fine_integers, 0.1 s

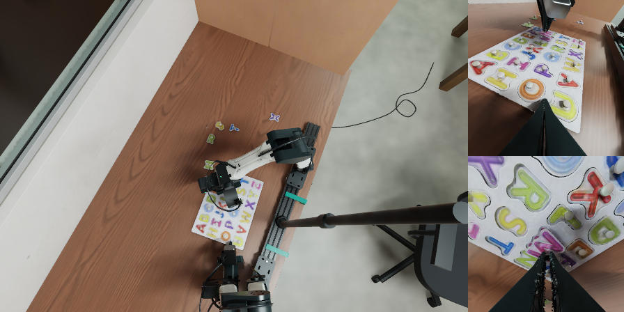R 263 -48 37, 0 1 -100, 71 71 1, 8. L 155 165 19, 34 -81 -47, -89 -44 13, 0. Camera 166 119 1115, 11 -27 -96, -92 -39 0
26342,-4758,3706,-12056,-29010,-86,783,15470,16500,1890,19668,-11097,10660,0

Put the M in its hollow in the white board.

26151,-5053,3412,-11877,-29055,250,0,14781,17404,115,20615,-11603,9504,0
